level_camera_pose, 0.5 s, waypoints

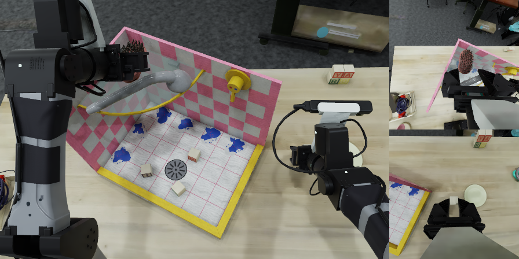R 248 757 352, 7 77 63, 100 -4 -6, 28. L -197 493 454, 16 72 68, 99 -11 -12, 73. Camera 843, -7 87 49, 100 7 0
R562689338507577563600496494028 L451623363516572568599489488073

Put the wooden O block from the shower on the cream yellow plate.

R586692340506577564600498493018 L451623363516571568599489488072
